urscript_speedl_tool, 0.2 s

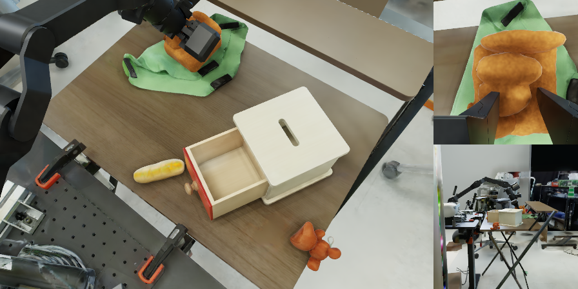R -63 521 516, 29 87 41, 75 5 -66, 32. Camera 610, 0 90 45, 100 0 0

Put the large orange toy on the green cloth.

speedl(in_tool([-0.014, -0.002, 0.058, -0.02, 0.01, 0.00]), a=5)
rq_move(176)
